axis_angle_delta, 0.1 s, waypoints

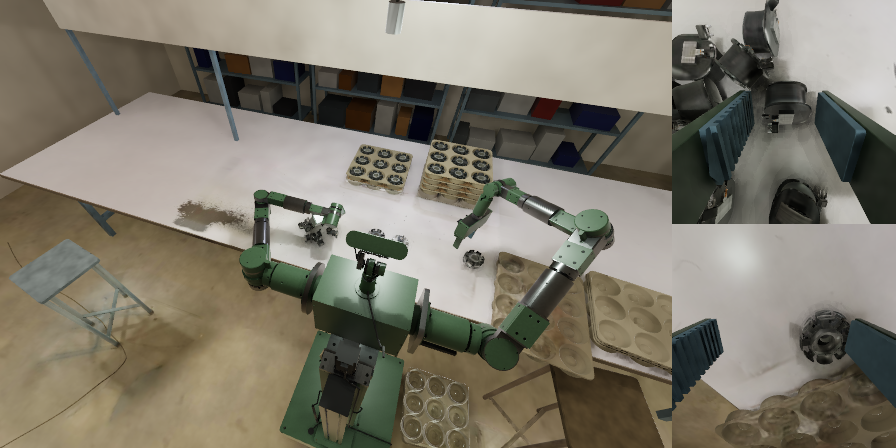R 485 -316 161, 0 0 -100, 82 -57 0, 86. L 498 331 32, 38 38 -84, 72 -69 2, 43. Camera -407 -39 1101, 63 21 -75, 33 -95 1

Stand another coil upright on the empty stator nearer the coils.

right position: 0.0 0.0 0.0; rotation: -0.86 0.18 0.49 0.3
left position: 0.1 -0.1 -0.3; rotation: -0.23 0.53 0.81 0.9; gripper: 4.3
